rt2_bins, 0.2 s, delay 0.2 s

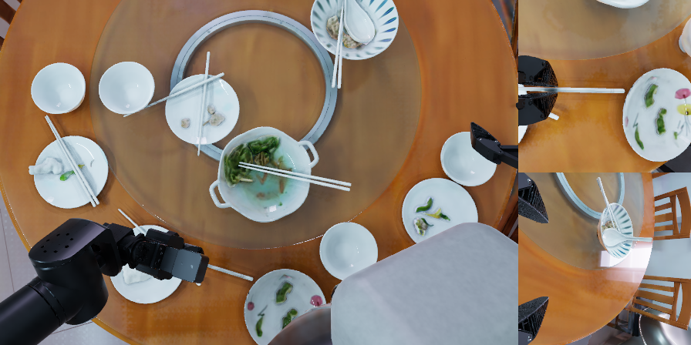R 377 -343 215, 79 21 -58, 26 -97 0, 92. L 182 246 53, -19 -39 -90, -91 42 1, 5. Camera 169 123 1002, 19 -3 -98, -14 -99 0

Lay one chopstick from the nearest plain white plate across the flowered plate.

0 128 128 128 128 128 128 0 128 128 136 128 128 128 255
